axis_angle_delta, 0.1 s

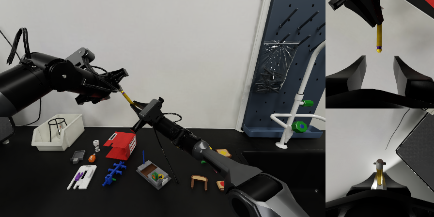R 545 91 312, 52 78 34, -61 62 -50, 11. L 477 145 386, 91 -19 -36, -3 85 -52, 43. Camera -1 -16 531, 92 0 -39, 0 -100 0

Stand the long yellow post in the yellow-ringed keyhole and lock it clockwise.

right gripper: 0.0
left position: 1.8 -0.2 -0.9; rotation: 0.38 -0.75 -0.54 4.6; gripper: 4.2
